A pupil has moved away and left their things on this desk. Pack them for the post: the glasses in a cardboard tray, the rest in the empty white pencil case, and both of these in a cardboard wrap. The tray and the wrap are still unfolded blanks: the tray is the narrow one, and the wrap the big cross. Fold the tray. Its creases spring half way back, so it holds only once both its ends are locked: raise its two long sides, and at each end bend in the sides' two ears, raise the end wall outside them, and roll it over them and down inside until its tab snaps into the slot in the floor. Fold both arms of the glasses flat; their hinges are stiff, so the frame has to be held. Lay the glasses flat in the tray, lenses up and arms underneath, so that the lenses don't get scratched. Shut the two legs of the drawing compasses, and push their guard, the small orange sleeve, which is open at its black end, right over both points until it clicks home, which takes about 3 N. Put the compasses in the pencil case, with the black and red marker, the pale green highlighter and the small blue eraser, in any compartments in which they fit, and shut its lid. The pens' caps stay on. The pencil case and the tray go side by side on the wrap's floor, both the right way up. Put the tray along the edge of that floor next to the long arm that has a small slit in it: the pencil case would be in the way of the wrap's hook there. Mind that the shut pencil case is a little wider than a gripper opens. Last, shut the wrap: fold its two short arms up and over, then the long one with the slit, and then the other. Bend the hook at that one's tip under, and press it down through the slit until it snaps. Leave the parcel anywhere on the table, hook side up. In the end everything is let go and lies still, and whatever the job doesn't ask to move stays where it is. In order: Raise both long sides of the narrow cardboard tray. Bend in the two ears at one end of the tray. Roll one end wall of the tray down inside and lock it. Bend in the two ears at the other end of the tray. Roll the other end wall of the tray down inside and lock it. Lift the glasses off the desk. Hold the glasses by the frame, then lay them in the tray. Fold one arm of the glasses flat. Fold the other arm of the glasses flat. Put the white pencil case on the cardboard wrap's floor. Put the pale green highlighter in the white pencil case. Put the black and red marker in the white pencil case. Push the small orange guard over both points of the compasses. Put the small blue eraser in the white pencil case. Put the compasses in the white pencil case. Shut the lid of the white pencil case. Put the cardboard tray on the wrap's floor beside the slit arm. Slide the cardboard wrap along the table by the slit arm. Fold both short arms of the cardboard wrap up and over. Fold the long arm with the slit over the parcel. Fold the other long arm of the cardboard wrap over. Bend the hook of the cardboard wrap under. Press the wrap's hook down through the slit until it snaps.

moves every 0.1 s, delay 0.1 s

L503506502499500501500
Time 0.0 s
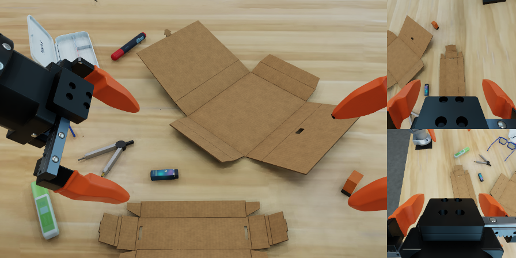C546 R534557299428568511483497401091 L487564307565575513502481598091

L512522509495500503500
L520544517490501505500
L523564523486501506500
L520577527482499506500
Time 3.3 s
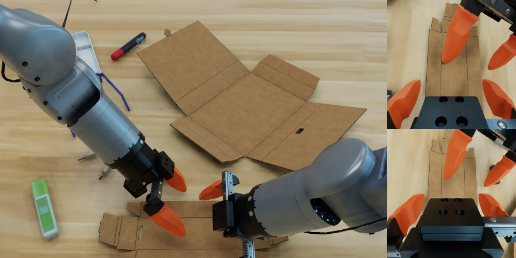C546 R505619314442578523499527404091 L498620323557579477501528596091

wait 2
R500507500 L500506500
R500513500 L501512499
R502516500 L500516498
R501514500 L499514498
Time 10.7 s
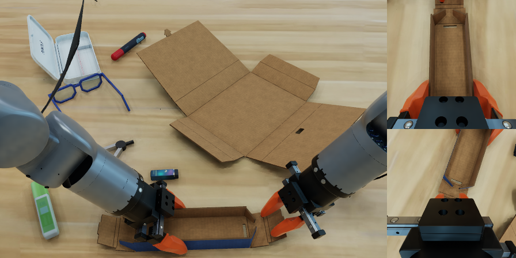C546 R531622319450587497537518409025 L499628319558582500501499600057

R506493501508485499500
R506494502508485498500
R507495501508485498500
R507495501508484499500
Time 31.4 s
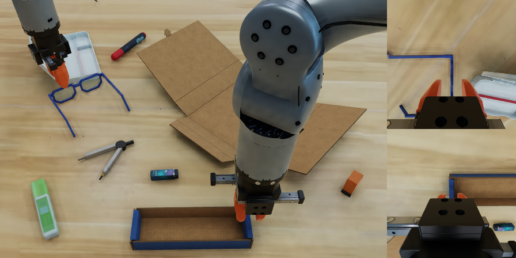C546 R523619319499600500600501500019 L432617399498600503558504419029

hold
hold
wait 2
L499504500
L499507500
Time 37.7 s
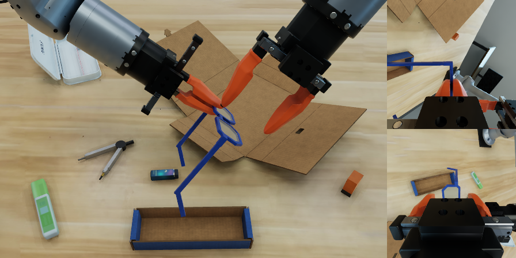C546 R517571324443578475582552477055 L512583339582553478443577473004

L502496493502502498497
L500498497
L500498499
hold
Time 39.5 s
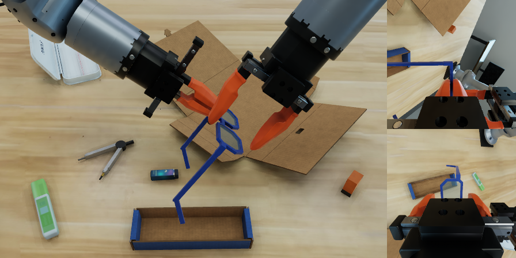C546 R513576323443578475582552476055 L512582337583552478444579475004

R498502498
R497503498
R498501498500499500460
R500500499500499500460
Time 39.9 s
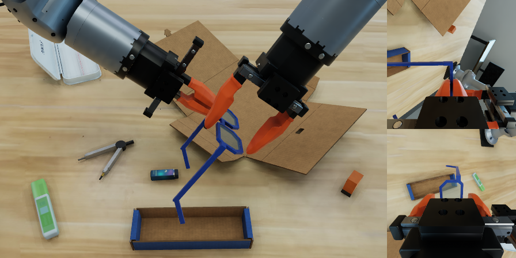C546 R512578322443578474582552477042 L512582337583552478444579475004

R500499500500500500460
R500500500500500500463
R500500500500500500463
R500499500500500500463
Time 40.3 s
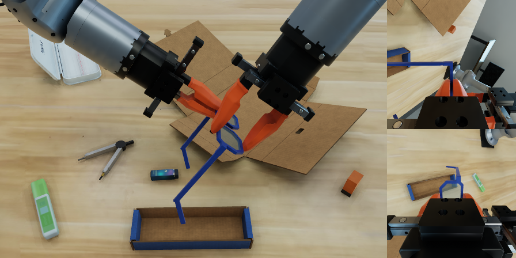C546 R512578322443578474582552477038 L512582337582552478444579475004

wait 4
L500500500500500500519
L500500500500500500519
L500500500500500500514
hold
hold
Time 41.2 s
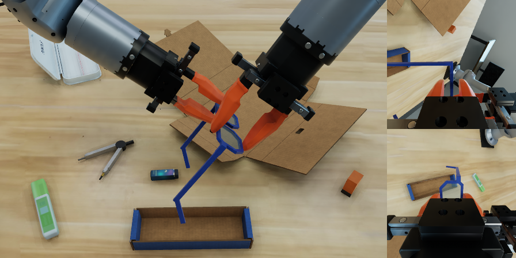C546 R512577322443578474582552477038 L512582337583552478444579475022

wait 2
L495500502499499498500
L489500505499499497500
L485501507500498497500
L485500507500498496500
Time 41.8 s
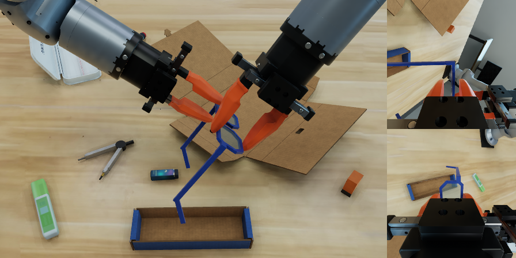C546 R512577322443578474582552477038 L509582338585549478447581474022

L487500506500498496500
L490505507499497494489
L493509507499496492489
L493513508499496492494
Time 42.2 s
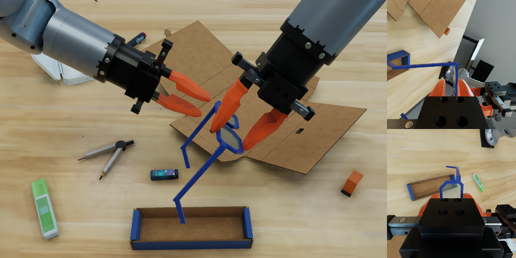C546 R512577322443578474582552477038 L506583341590540481456586473012

L494513507499497493500
L493513507498496492495
L493513508498496491495
L493515508498496492500
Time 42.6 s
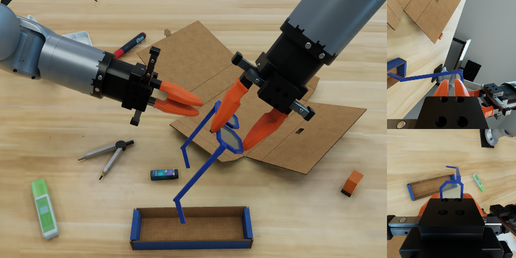C546 R512577322443578474582552477038 L504586344595528485469591471004

L494514507498496493500
L499515503498497494496
L504515500499498495500
L506516498499499496500
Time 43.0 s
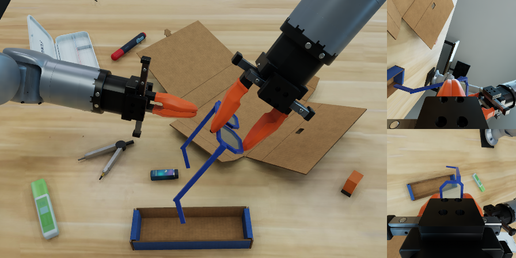C546 R512577322443578474582552477038 L504591346598518490480593470000

L507516498498499496500
L505512499498499498500
L501506492
L499500487
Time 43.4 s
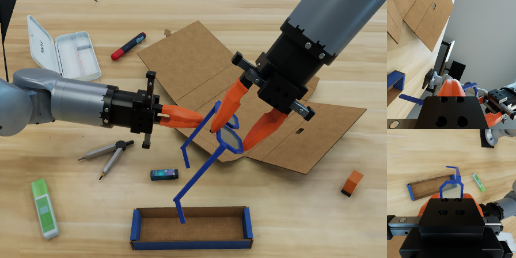C546 R512577322443578474582552477038 L506595345599514491484593468000

L498498485
L499498491
L501497491
L501494488
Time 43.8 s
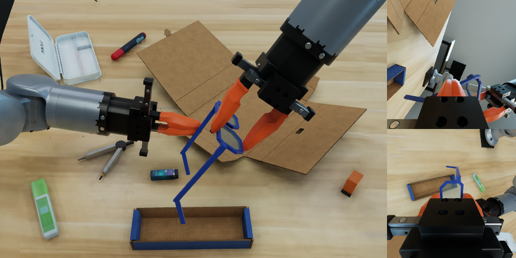C546 R512577322443578474582552477038 L505594341599514491484593468000

L501495489
L502493490
L504490488
L506487488
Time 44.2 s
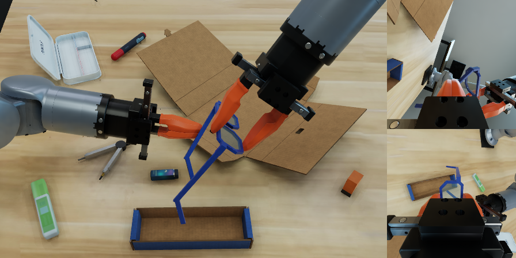C546 R512577322443578474582552477038 L506591337599514491483593468000

L507487490
L507486494
L508485496
L501492495
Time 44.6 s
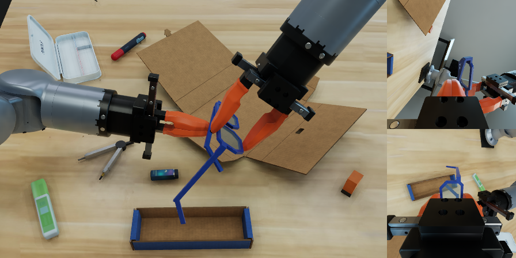C546 R512577322443578474582552477038 L509585334598515491483593468000

L493500493
L488505492
L487505494
L487505493
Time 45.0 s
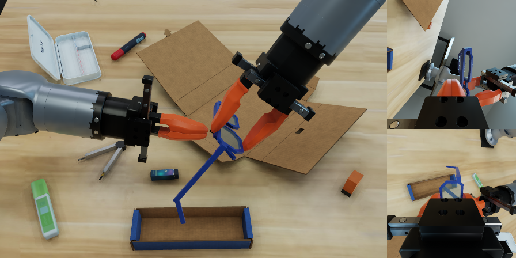C546 R512577322443578474582552477038 L505586331598514490483593468000

L491503496
L494499493
L495496489
L496495487
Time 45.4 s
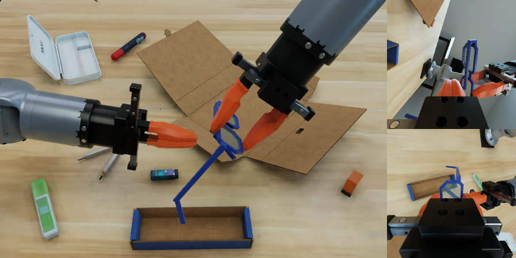C546 R512577322443578474582552477038 L502586328599514490483593468000

L497495487
L497495486
L497495486
L496495486
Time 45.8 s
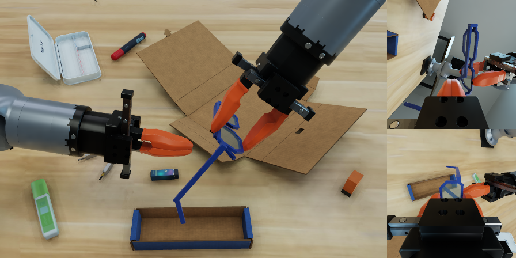C546 R512577322443578474582552477038 L501584322599514491483593468000

L497496488
L498495488
L499495487
L500495486
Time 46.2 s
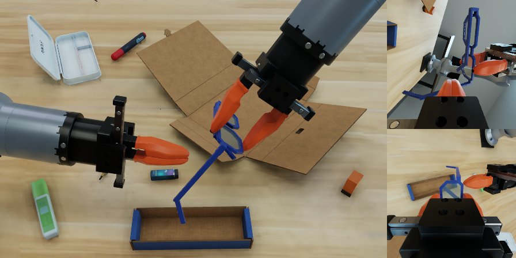C546 R512577322443578474582552477038 L500582318599514491483593468000

L500495485
L499495485
L499495485
L500495486
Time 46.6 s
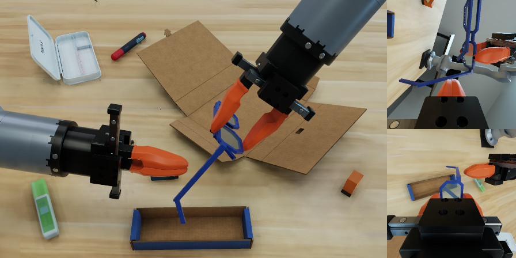C546 R512577322443578474582552477038 L500580312599514491483593468000

L500495488
L505501492
L509506495
L511510495
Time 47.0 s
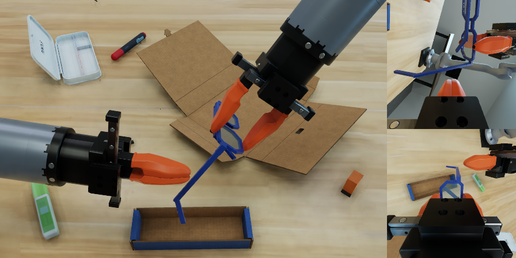C546 R512577322443578474582552477038 L502580309599514491484594469000

L508508496
L503508503
L500508510
L499507515
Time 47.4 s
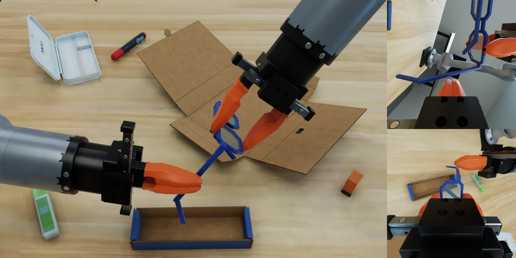C546 R512577322443578474582552477038 L504583309598514490483593468000

L499505510
L500504511
L501503514
L501503513
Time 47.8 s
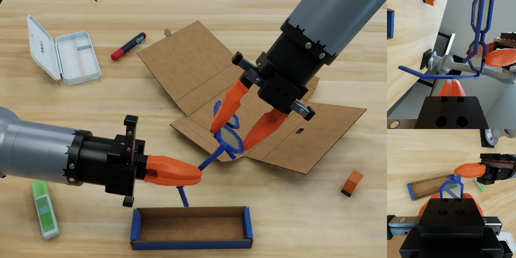C546 R512577322443578474582552477038 L504584314598514490483593468000

L502501512
L503500514
L503500512
L504498512
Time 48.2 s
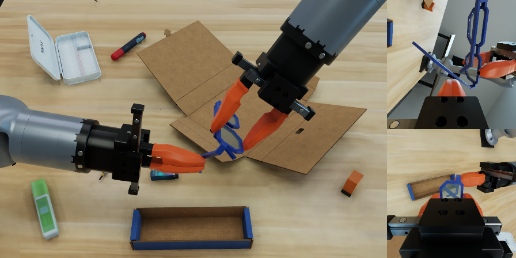C546 R512577322443578474582552477038 L505584317598514490483593468000

L505496513
L504496511
L505493509
L507491510
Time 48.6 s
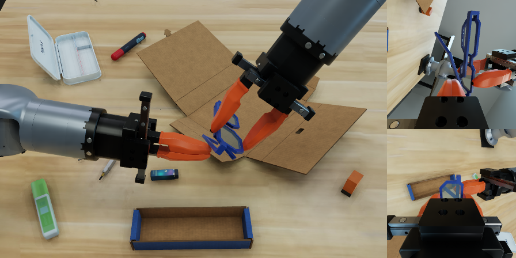C546 R512577322443578474582552477038 L508583321598515490483593467000

L505492507
L502496503
L496499501
L493500501
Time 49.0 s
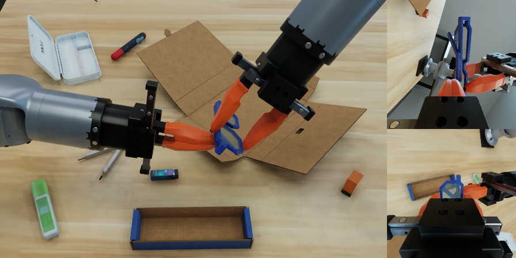C546 R512577322443578474582552477038 L509581323598514490483593468000

L491501501
L492502501
L493501501
L493501501
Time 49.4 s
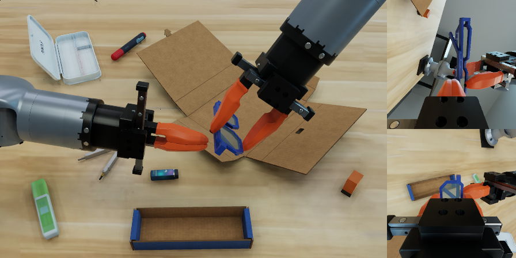C546 R512577322443578474582552477038 L506581323598514490483593468000

L493501500
L494502500
L494501501
L494501501
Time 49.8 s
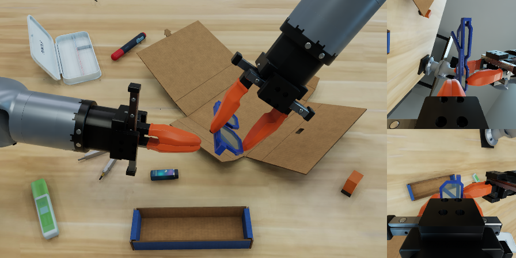C546 R512577322443578474582552477038 L504581323598514490483593468000

L494501501
L494502500
L494502501
L494501501
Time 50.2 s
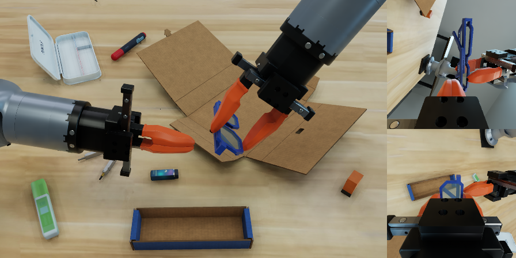C546 R512577322443578474582552477038 L502582323598514490483593468000

L494501501
L494501500
L496501500
L498501501
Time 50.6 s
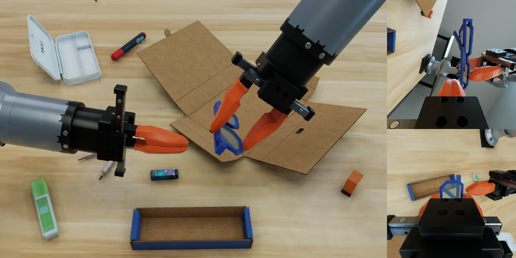C546 R512577322443578474582552477038 L500582323599514490483593468000

hold
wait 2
L493487513498500502529
L491484515498500502529
L489471524500499501520
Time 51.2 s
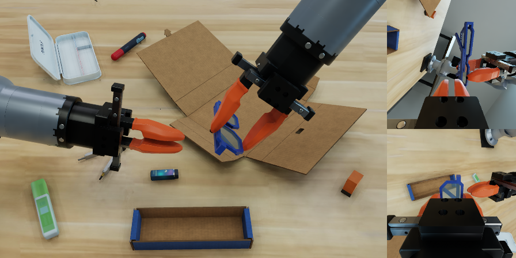C546 R512577322443578474582552477038 L498579326598516490481592466025

L491480517
L489473523500499502530
L490480517498499503530
L488472524499499502517
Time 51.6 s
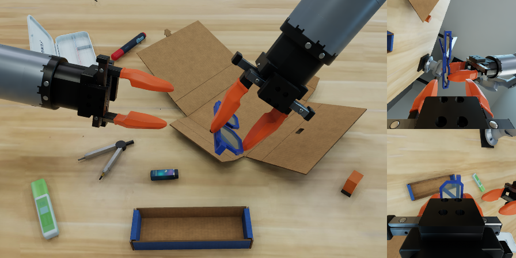C546 R512577322443578474582552477038 L494571334597520489478590463056

L491479518
L496488511
L499498502
hold
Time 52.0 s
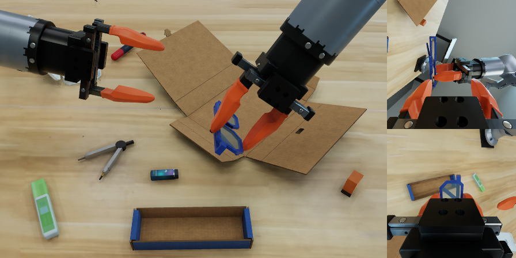C546 R512577322443578474582552477038 L492566338597521489477590462057

hold
R499501500500501499490
R498503500499502498490
R497505499498504497490
R496509500497506495490
